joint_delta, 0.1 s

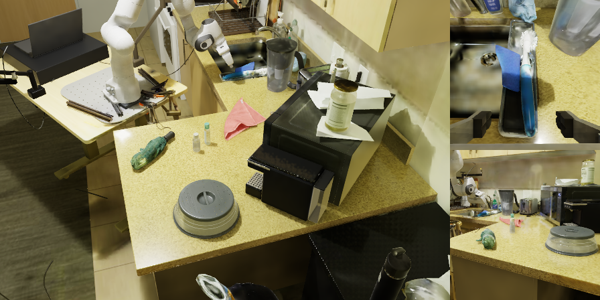R joints 73 31 -7 -130 0 185 54, 241 553 109, 20 36 -91, 86 -50 -1, 76. Camera 1673 -1083 1240, -51 58 -64, 75 67 0

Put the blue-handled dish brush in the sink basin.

R491515507511497510491502
